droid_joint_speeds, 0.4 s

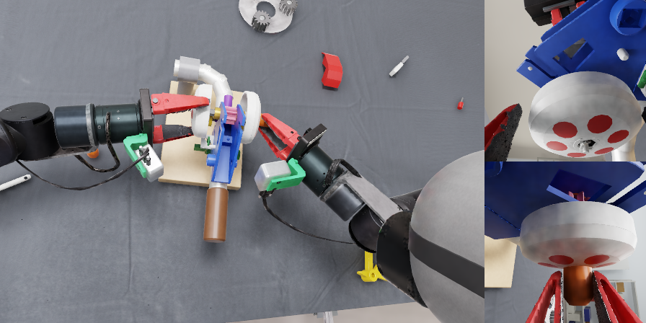R joints -2 150 -43 -117 -71 -7, 390 4 185, 79 58 -19, 26 -3 97, 20. L joints -9 129 -79 -95 36 -143, 401 123 185, 9 -100 1, -3 -1 -100, 90. Camera 153 198 700, 31 -25 -92, -10 -97 24

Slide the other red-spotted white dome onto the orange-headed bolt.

[0.00, 0.00, 0.00, 0.00, 0.00, 0.00, 1.00, 0.00, 0.00, -0.01, 0.00, 0.02, 0.00, 0.00]
